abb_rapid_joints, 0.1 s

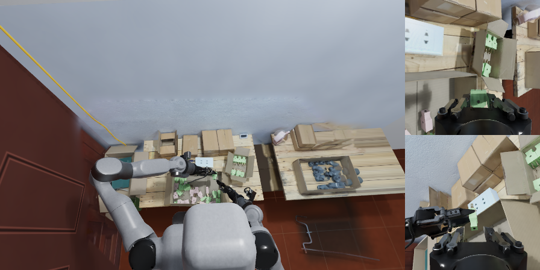R joints -105 68 33 139 83 -32 24, 326 -108 176, 70 47 -53, -16 -62 -77, 35. L joints 144 58 -81 -105 -162 14 -6, 380 -86 151, 0 -71 -71, -5 -70 71, 27. Camera 54 -9 1369, 44 -1 -90, -6 -100 -1
T_ROB_R: MoveAbsJ [-105.3,67.9,32.9,139.1,83.4,-32.3,23.9], vmax, fine, tool0;
T_ROB_R: g_MoveTo 34.8;
T_ROB_L: MoveAbsJ [144.2,57.5,-80.6,-105.2,-161.7,14.5,-5.8], vmax, fine, tool0;
T_ROB_L: g_MoveTo 27.2;

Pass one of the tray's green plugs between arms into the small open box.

T_ROB_R: MoveAbsJ [-105.3,67.8,32.9,139.1,83.4,-32.2,23.9], vmax, fine, tool0;
T_ROB_R: g_MoveTo 34.5;
T_ROB_L: MoveAbsJ [144.1,57.5,-80.8,-105.1,-161.7,14.6,-5.9], vmax, fine, tool0;
T_ROB_L: g_MoveTo 0.0;
